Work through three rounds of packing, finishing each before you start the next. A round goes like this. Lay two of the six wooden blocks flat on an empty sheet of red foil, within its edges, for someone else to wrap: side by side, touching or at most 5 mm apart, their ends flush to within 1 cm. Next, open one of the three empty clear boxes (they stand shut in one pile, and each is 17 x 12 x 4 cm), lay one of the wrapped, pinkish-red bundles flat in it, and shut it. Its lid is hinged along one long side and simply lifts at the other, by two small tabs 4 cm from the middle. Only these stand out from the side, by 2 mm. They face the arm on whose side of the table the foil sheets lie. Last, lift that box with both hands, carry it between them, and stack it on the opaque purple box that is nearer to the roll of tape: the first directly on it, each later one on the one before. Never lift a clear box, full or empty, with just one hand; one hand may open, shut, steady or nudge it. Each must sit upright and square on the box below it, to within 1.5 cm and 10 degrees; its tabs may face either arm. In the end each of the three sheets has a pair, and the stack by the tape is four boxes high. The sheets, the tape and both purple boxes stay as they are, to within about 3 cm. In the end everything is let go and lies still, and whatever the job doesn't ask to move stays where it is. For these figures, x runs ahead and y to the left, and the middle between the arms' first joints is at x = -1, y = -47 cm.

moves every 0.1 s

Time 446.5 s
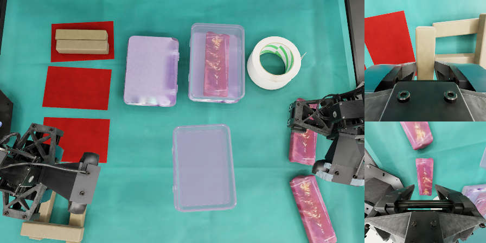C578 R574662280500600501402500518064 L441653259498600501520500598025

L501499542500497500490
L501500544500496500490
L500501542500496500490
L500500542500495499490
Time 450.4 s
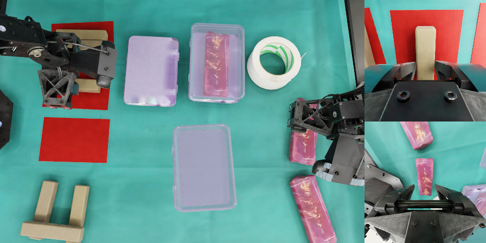C578 R574662280500600501402500518064 L443670308499600501506500600031

L498501501500499500508
hold
hold
hold
L501485500
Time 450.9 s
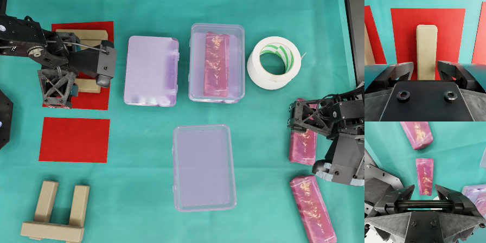C578 R574662280500600501402500518064 L442670308499600500505500600035

L501470500
L502457491501500499508
L505451483501501498508
L504463470501503498506
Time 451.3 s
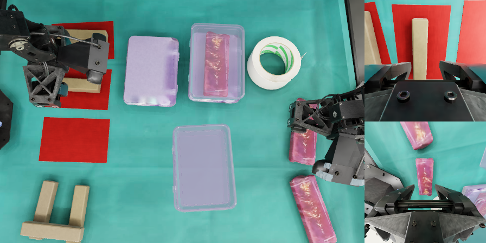C578 R574662280500600501402500518064 L441658304498600500504500600043

L505476462501504498500
L504486459501504499500
L502490458500505499500
L500492457500505499500
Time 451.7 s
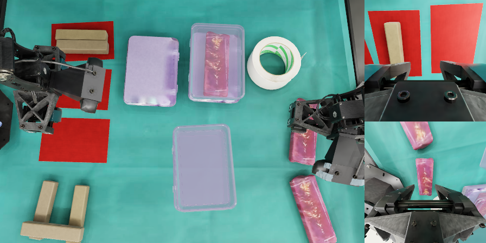C578 R574662280500600501402500518064 L441653291499600501508499600044

L499493457500505500500
L498494456500506500500
L499494456500506499500
L500493456500506499500
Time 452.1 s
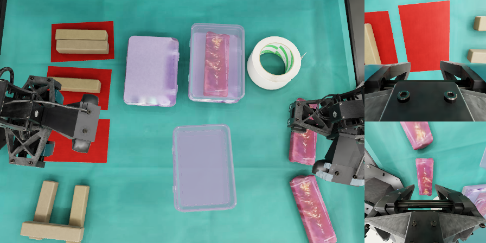C578 R574662280500600501402500518064 L440652276498600501513499599044

L501492456500505499500
L502491455500505499500
L502492455500504499500
L502492455500504499500
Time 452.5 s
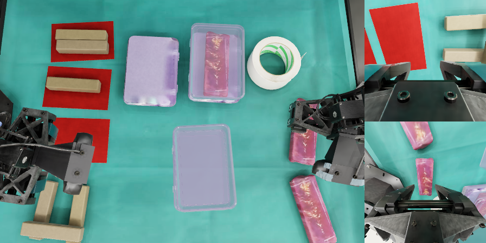C578 R574662280500600501402500518064 L439650262498600501516499599044

L502492454
L502493455
L502492454499501499505
L501492454499500499505
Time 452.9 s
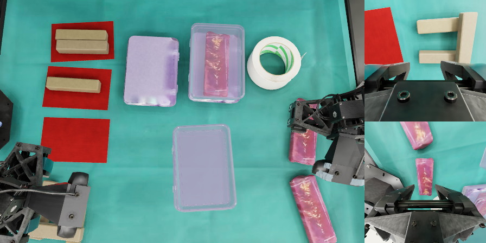C578 R574662280500600501402500518064 L438649247498600501516499599047

L501492454499499499500
L501498457500498499500
L501504463
L501505469499499498500
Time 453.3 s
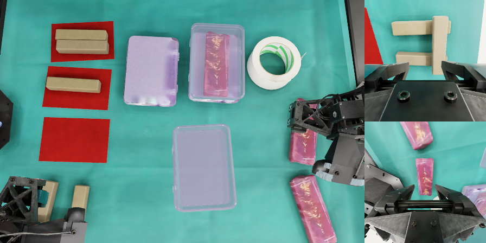C578 R574662280500600501402500518064 L437650235497600502513499599049

L502505475499499498500
L502506483
L502507489
L502507493
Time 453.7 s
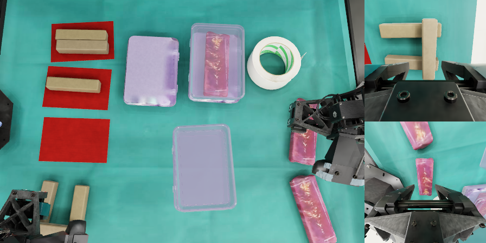C578 R574662280500600501402500518064 L438653231498600501512499599049

L502506494
L500507495
L498508497
L498508497
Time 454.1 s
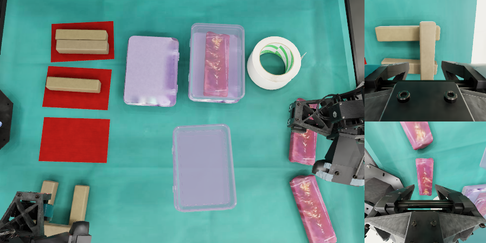C578 R574662280500600501402500518064 L439655230499600501511499599049

L498505496
L498503498
L498501498
L498500497
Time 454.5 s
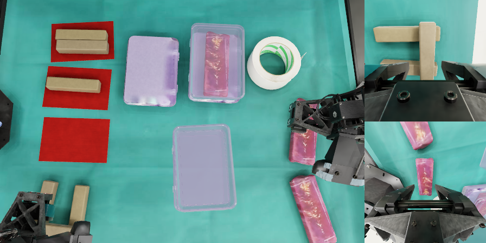C578 R574662280500600501402500518064 L438656230499600501512499599049

L498500497
L498500498
L499499498
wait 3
L499505500
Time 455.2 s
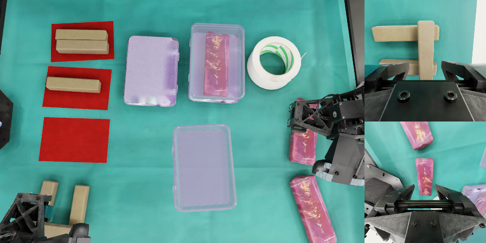C578 R574662280500600501402500518064 L438657229499600501512499599049

L499511499
L499516499
L499517500
L499516501
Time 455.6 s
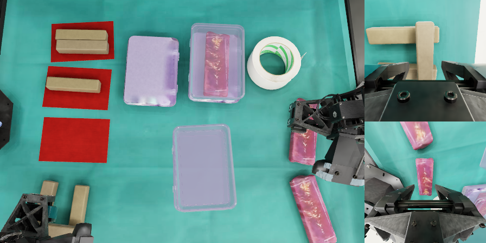C578 R574662280500600501402500518064 L438661229499600501512499599049

L499516500
L499511500500500500465
L499506501500500500465
L499503500500500501478
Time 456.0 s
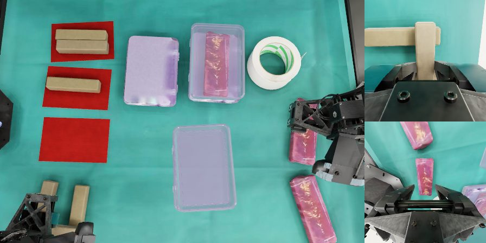C578 R574662280500600501402500518064 L438664229499600501512499599025

L500501500500500501490
L499502501500500501490
L500502501500500500490
L500487504
L500472505
L501463519499501500490
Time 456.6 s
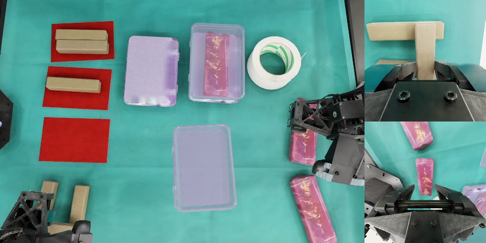C578 R574662280500600501402500518064 L436661231497600503513498599025

L506460530498503498490
L507473540498502498490
L505487544
L504496544499501499490
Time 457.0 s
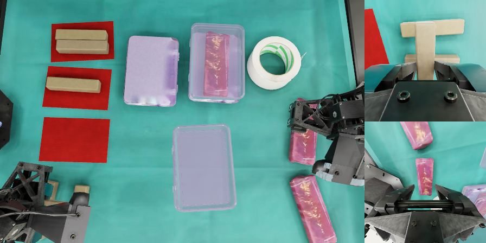C578 R574662280500600501402500518064 L438653244498600501517499599025

L502497530
L503497529
L502498534
L503499542
